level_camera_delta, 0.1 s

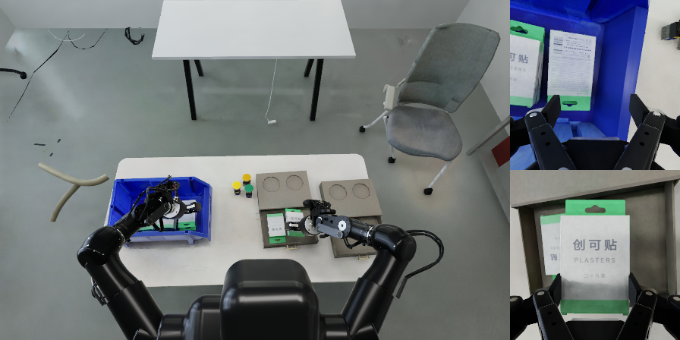R 186 1183 390, -25 94 23, 97 26 1, 72. L -254 1139 438, 20 95 25, 95 -24 17, 80. Camera 1275, 1 87 49, 100 -1 0

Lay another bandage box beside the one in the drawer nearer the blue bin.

R510508502504498489496 L491513503501503509499
